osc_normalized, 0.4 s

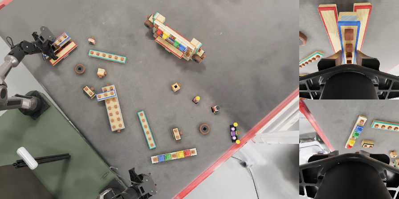R 197 -348 214, 55 -12 -83, 23 97 1, 44. L 280 438 85, 52 4 -85, 2 100 6, 31. Camera 304 -226 1498, 10 10 -99, 74 -68 0

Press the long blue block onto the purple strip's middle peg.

[0.000, 0.000, 0.000, 0.000, 0.000, 0.000, -0.04, -0.002, 0.001, -0.005, -0.001, 0.002, 0.006, 0.60]
